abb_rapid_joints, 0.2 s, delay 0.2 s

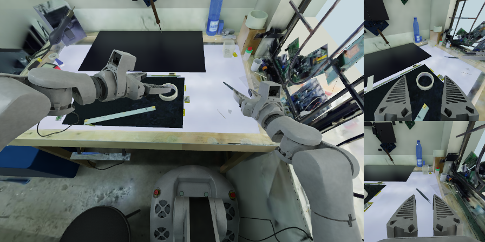R joints -72 -3 -6 -117 6 -53 -5, 660 -168 68, 88 7 -48, 8 -100 0, 59. L joints 53 56 17 -109 -52 47 -14, 648 193 126, 67 -46 -59, -57 -82 0, 118. Camera 233 75 551, 49 2 -87, 4 -100 -1
T_ROB_R: MoveAbsJ [-72.4,-2.8,-6.4,-117.0,5.8,-52.6,-5.4], vmax, fine, tool0;
T_ROB_R: g_MoveTo 58.9;
T_ROB_L: MoveAbsJ [53.0,56.1,17.3,-108.7,-51.8,47.3,-13.6], vmax, fine, tool0;
T_ROB_L: g_MoveTo 118.5;

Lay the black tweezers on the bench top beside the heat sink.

T_ROB_R: MoveAbsJ [-65.4,-1.6,-7.2,-107.7,5.3,-52.4,-5.8], vmax, fine, tool0;
T_ROB_R: g_MoveTo 60.3;
T_ROB_L: g_MoveTo 119.7;
